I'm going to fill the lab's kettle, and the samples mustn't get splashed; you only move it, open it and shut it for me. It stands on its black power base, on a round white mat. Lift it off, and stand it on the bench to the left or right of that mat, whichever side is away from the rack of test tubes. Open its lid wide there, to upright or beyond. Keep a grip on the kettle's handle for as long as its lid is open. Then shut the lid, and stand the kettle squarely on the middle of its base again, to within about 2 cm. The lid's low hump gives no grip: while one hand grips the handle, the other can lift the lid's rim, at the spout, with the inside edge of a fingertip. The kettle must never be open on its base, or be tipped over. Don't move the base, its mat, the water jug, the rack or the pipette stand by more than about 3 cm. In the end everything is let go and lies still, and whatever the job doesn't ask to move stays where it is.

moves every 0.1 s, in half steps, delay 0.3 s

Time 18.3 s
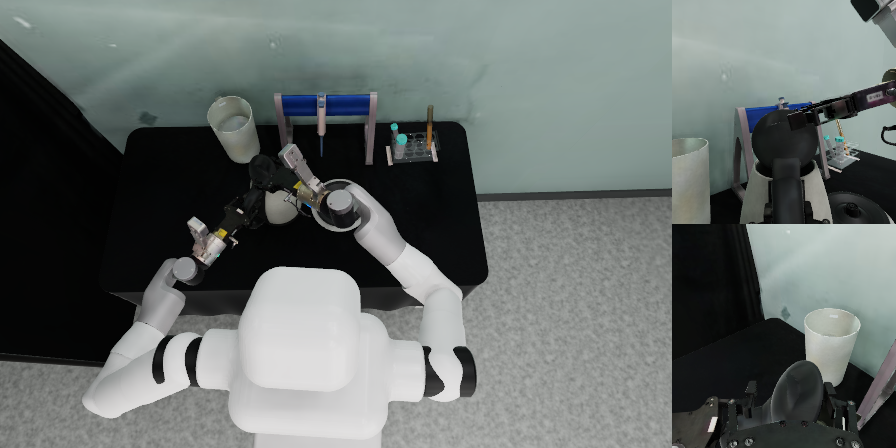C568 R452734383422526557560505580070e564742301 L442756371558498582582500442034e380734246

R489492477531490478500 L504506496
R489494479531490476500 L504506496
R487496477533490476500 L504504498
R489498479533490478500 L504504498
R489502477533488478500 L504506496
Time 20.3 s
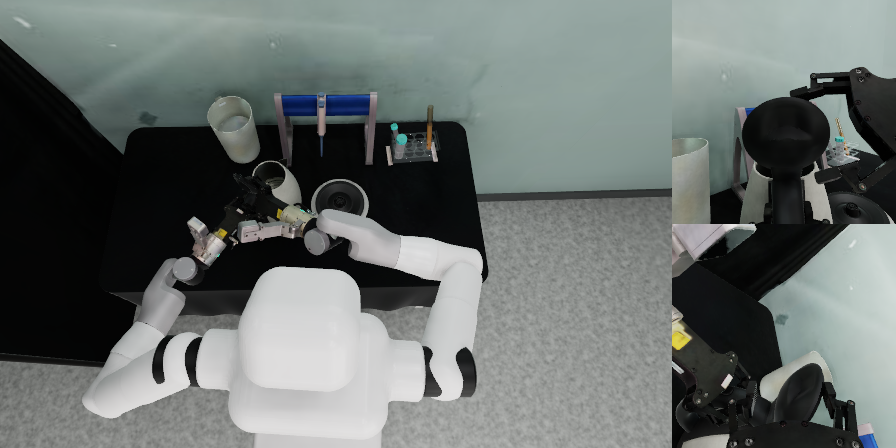C568 R443733367421526556519423562070e572724313 L442756371558498582582500442034e380734246

R502500504 L504506496
L504506496
L504504498
L504504498
R504498506494504504500 L504506496
R507496510486506509500 L504506496
R509492516479508513500 L504504498
R509490519475508517500 L504504498
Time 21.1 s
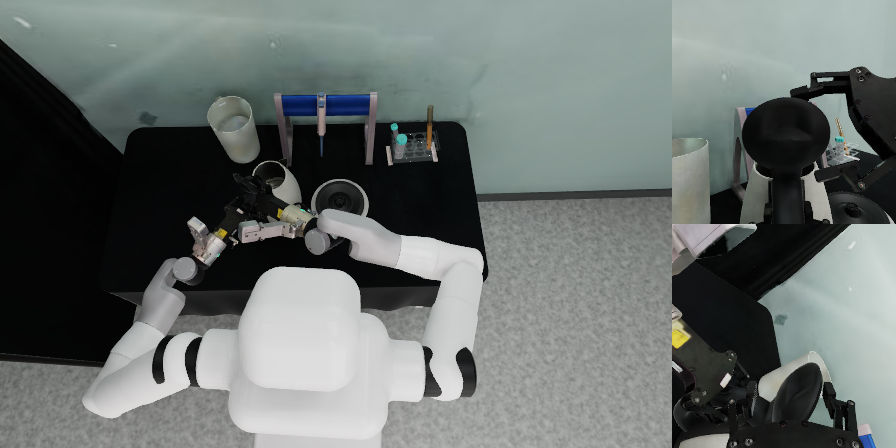C568 R443733367421525556519423561070e572725313 L442756371558498582582500442034e380734246

R511490521471510522500 L504506496
R513492523469510524500 L504506496
R514494525469512524500 L504506498
R514496527469512524500 L504504498
R514500525469510522500 L504506496
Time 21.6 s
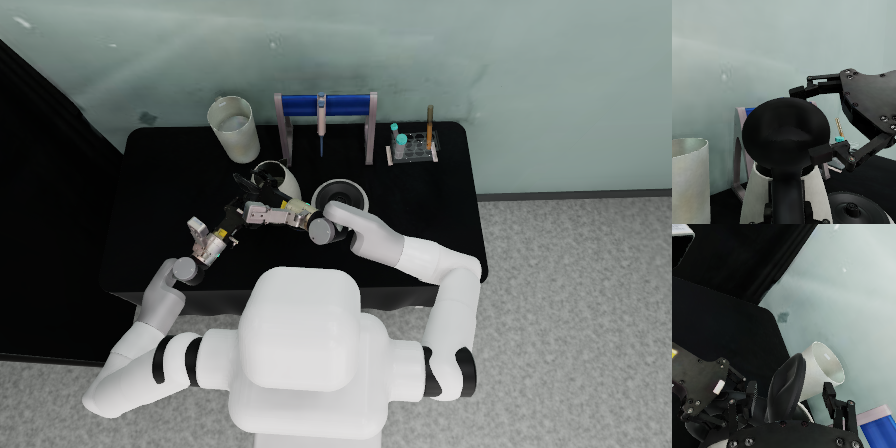C568 R446732371421526556533441574070e572729310 L442756371558498582582500442034e380734246

R516500527469512522500 L504506496
R516502527467512524500 L504506498
R514504525467512524500 L504506498
R516508527469512522500 L504504496
R514508525469510524500 L504504496
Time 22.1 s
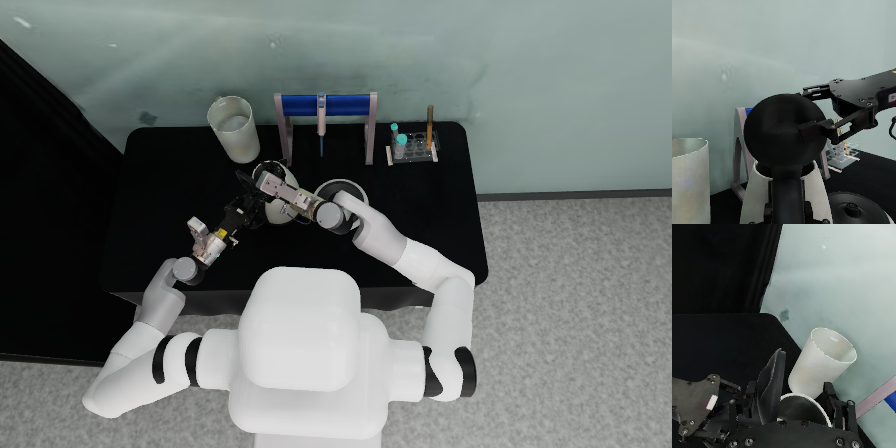C568 R449731377421526556550472582070e569735305 L442756371558498582582500442034e380734246

R515512525467512524500 L504506496
R515514525467512522500 L504506498
R513514523469510522500 L504504498
R514516525469512524500 L504504496
R513520521473510520500 L504506496
